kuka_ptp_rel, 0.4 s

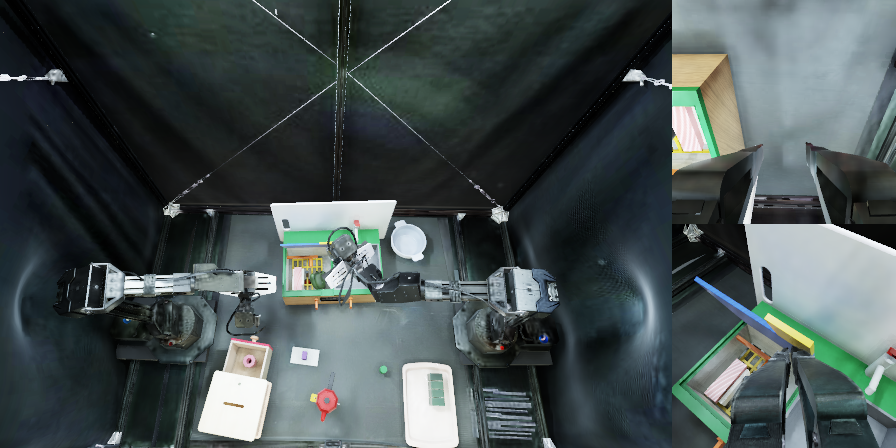R joints -6 3 13 111 -43 -95, 181 20 258, 69 56 -46, 65 -76 5, 0. L joints 11 -20 38 16 68 92, 113 236 150, 25 1 -97, -4 100 0, 32. Camera -219 17 1239, 44 -1 -90, 1 -100 2

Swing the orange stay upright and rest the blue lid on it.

R: PTP_REL {A1 -2.57, A2 0.38, A3 -1.99, A4 3.46, A5 1.23, A6 -4.58}
L: GRIP(31.4)
